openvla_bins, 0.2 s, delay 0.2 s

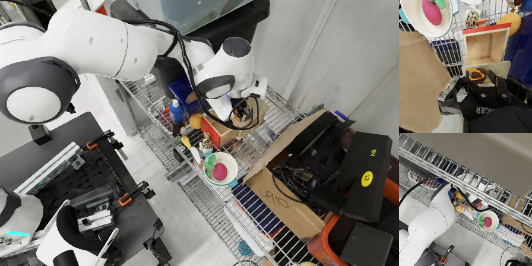R 144 -76 887, 15 40 91, -49 -76 42, 60. Camera 855, 0 -51 -86

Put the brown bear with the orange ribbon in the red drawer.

128 128 128 128 128 128 101
